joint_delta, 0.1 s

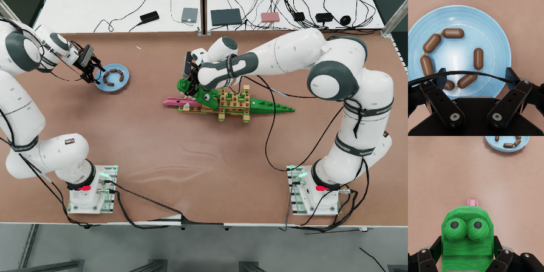R joints 34 28 20 -110 26 162 -60, 423 79 161, 4 55 -84, 100 -7 1, 75. L joints 21 31 -6 -110 -30 125 133, 573 575 63, -7 -49 -87, -99 15 0, 88. Camera -268 -27 1087, 42 2 -91, 0 -100 -2

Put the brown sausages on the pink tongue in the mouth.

R502506498504498497502459 L500497500495499502501460
